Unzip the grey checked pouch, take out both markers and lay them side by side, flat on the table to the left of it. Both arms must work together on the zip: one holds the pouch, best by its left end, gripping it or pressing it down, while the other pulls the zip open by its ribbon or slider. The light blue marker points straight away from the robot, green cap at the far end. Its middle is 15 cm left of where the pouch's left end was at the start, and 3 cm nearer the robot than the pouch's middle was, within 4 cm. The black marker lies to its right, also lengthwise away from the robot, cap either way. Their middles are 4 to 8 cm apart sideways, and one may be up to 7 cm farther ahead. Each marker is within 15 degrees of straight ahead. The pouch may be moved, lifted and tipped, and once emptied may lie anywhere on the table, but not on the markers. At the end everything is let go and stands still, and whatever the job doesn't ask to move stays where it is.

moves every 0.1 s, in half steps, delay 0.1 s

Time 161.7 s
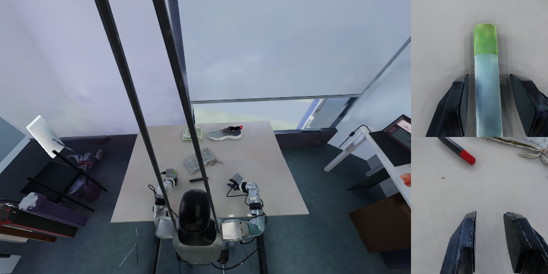C550 R532749358428554544552501585026e560725292 L440762372502576565600500497037e433734304

L507440498500542500500
L520440497500546496500
L536454496500548496500
L551464495500546496500
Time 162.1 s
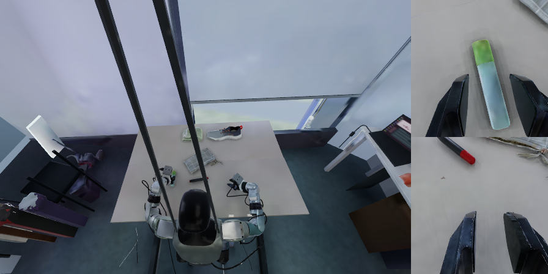C550 R532749358428554544552501585026e560725292 L439753372516576563597501474037e425726305

L563482496500546496500
L566494495500544496500e483466511
L566502495499544497500
L566504495499544497500
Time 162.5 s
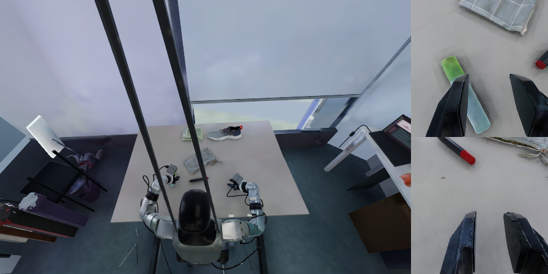C550 R532749358428554544552501585026e560725292 L449750371533576556586500449037e421719307

L566504495499544497500
L556504497503542499500
L554504499502542501500
L556502499502542501500
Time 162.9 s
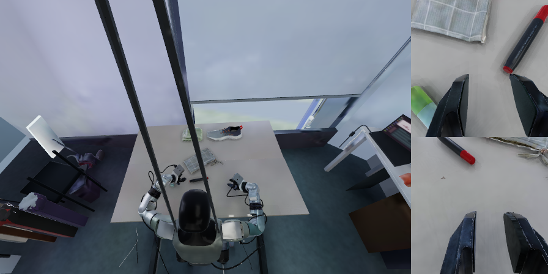C550 R532749358428554544552501585026e560725292 L462751369549575543568498427037e421716311

L556502499502542501500
L558504498503542499500
L551504500503540499500
L544500501503534499500
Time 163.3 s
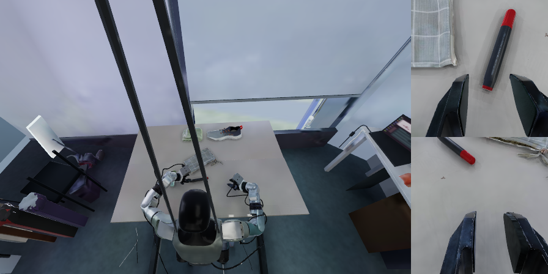C550 R532749358428554544552501585026e560725292 L472752368559575529546497411037e424714315

L535498504502528501500
L521496508502516501500
L516496508504512500500
L514494507504510500500
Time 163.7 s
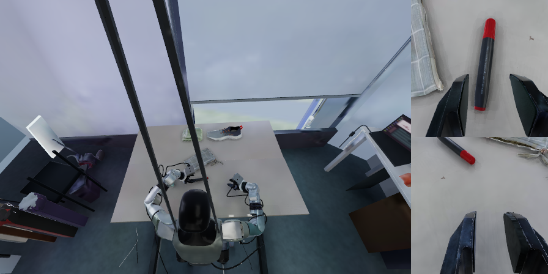C550 R532749358428554544552501585026e560725292 L478753367563576518531497405037e428714319

L519492507505512498500
L518490509503512499500
L518490509503510499500
L518490509503510499500
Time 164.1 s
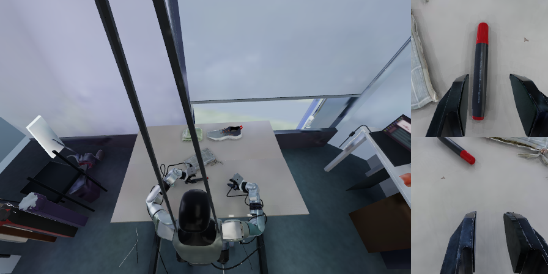C550 R532749358428554544552501585026e560725292 L481754366564575513524497403037e429714320

L514492509503508499500
L509492510505504498500
L505490510
L503488510
